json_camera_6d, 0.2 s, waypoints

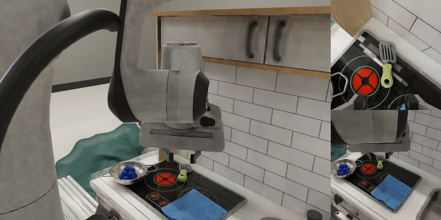R 40 118 674, 3 88 47, 99 5 -16, 43. Camera 398, 0 -95 -32
{"arm": {"position": [0.040, 0.118, 0.674], "rotation": [0.161, -0.467, 0.869, 0.987, 0.050, -0.156], "gripper": 0.043}}

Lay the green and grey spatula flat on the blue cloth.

{"arm": {"position": [0.036, 0.119, 0.674], "rotation": [0.167, -0.464, 0.870, 0.986, 0.058, -0.158], "gripper": 0.043}}
